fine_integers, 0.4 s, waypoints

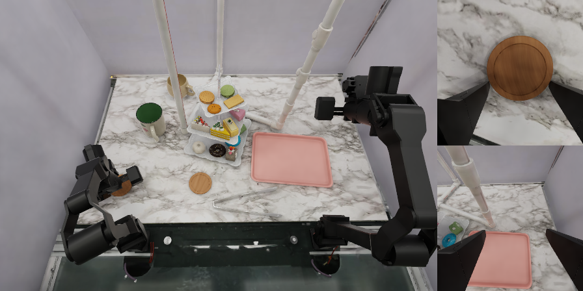R 328 -321 307, 70 -3 -71, -4 -100 1, 84. L 180 400 18, 12 6 -99, 46 -89 0, 82. Camera -106 44 850, 49 -1 -87, -1 -100 0
32834,-32066,30693,28850,-521,11856,8426,18010,39975,1753,-30120,-7375,-2058,8178

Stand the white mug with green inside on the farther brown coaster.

32841,-32079,30695,28840,-533,11835,8600,17693,39854,2546,-30098,-7373,-2151,8600
